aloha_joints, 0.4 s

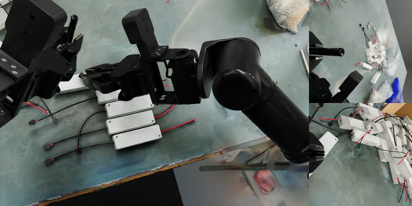R joints -9 -19 36 -107 -53 57 -9, 384 58 44, 33 66 -67, 57 -71 -41, 12. L joints -1 54 -17 -137 53 50 -2, 403 102 206, 54 -64 -54, -76 -65 0, 12. Camera 188 170 719, 16 -32 -93, -26 -92 28
[-0.018, 0.936, -0.300, -2.399, 0.926, 0.880, -0.038, 0.11, -0.154, -0.331, 0.634, -1.859, -0.924, 0.992, -0.161, 0.11]

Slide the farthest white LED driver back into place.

[-0.018, 0.936, -0.300, -2.399, 0.926, 0.880, -0.038, 0.00, -0.143, -0.365, 0.624, -1.867, -0.926, 0.981, -0.136, 0.00]
